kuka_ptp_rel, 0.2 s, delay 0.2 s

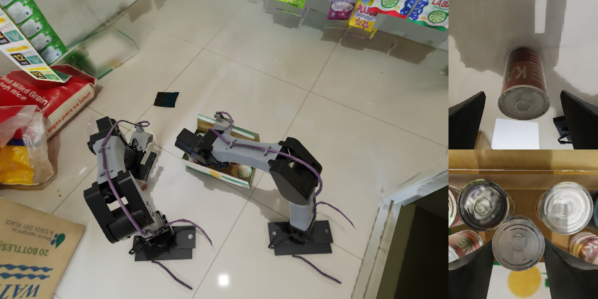R joints 57 106 79 -53 40 76, 268 35 88, 61 -24 -75, -37 -93 -1, 53. L joints 26 80 55 -58 7 47, 203 333 80, 16 -6 -98, -37 -93 -1, 83. Camera -158 19 900, 48 0 -88, -3 -100 -2

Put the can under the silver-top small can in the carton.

R: PTP_REL {A1 -0.01, A2 0.03, A3 -0.04, A4 0.06, A5 -0.01, A6 -0.01}
R: GRIP(38.9)
L: PTP_REL {A1 -0.03, A2 -0.11, A3 0.02, A4 0.48, A5 0.03, A6 0.07}
L: GRIP(82.6)
